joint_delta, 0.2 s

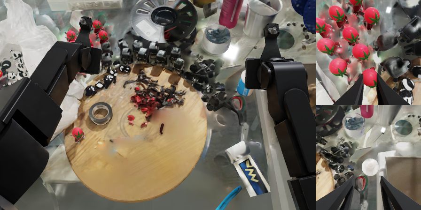R joints -33 9 19 -75 -15 -12 65, 602 -166 141, 64 6 -77, 8 -100 -1, 41. L joints 57 -16 -56 23 55 -4 -38, 677 265 46, 52 -8 -85, -14 -99 0, 19. Camera 100 48 820, 50 3 -86, 5 -100 0

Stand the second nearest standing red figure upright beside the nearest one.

R500500500500500500500501 L489472504578504534468481
